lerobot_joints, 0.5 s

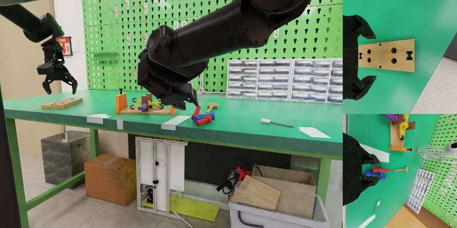R joints -13 -48 66 -118 -53 18 -71, 409 -182 62, 86 -16 -49, 0 -95 32, 39. L joints -70 52 -98 -47 -53 -46 -28, 513 499 43, 21 10 -97, -44 90 0, 108. Camera -280 -426 172, 90 40 -19, 41 -91 0
{"right_j1.pos": -12.9, "right_j2.pos": -48.2, "right_j3.pos": 65.5, "right_j4.pos": -118.3, "right_j5.pos": -52.7, "right_j6.pos": 17.6, "right_j7.pos": -70.7, "right_grip.pos": 36, "left_j1.pos": -70.2, "left_j2.pos": 52.0, "left_j3.pos": -97.7, "left_j4.pos": -47.0, "left_j5.pos": -52.7, "left_j6.pos": -46.4, "left_j7.pos": -28.3, "left_grip.pos": 100}

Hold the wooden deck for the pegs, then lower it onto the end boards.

{"right_j1.pos": -12.9, "right_j2.pos": -48.2, "right_j3.pos": 65.5, "right_j4.pos": -118.3, "right_j5.pos": -52.7, "right_j6.pos": 17.6, "right_j7.pos": -70.7, "right_grip.pos": 37, "left_j1.pos": -67.6, "left_j2.pos": 47.5, "left_j3.pos": -98.9, "left_j4.pos": -40.8, "left_j5.pos": -54.1, "left_j6.pos": -45.0, "left_j7.pos": -24.1, "left_grip.pos": 100}
